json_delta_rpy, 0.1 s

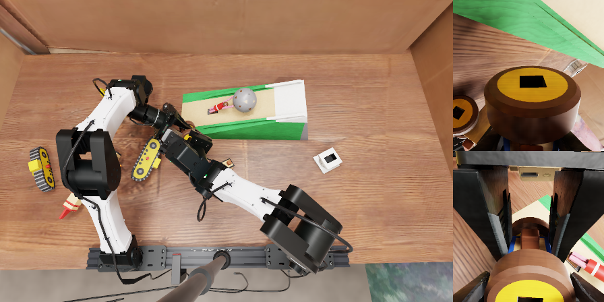R 352 78 113, 79 24 -57, 59 -56 58, 51. L 376 91 101, -18 -80 -57, 59 -55 59, 31. Camera 53 -33 850, 33 0 -95, -1 -100 0

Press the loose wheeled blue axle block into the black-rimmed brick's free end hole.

{"right": {"position": {"x": 0.3, "y": -0.5, "z": 0.2}, "rotation": {"roll": -0.1, "pitch": -0.1, "yaw": -0.2}, "grip": 0.12}, "left": {"rotation": {"roll": -0.2, "pitch": 0.0, "yaw": 0.0}, "grip": 0.50}}
